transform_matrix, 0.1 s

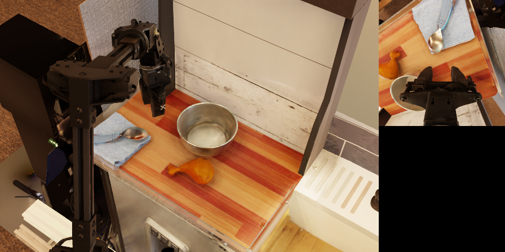R 337 149 67, -5 -8 -100, 48 87 -10, 35. Camera -174 -297 775, 54 38 -75, 58 -82 0
matrix: -0.877 0.478 -0.054 0.337 0.481 0.873 -0.081 0.149 0.008 -0.097 -0.995 0.067; gripper: 0.035

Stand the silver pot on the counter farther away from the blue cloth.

matrix: -0.901 0.431 -0.060 0.362 0.435 0.893 -0.120 0.127 0.002 -0.134 -0.991 0.071; gripper: 0.036
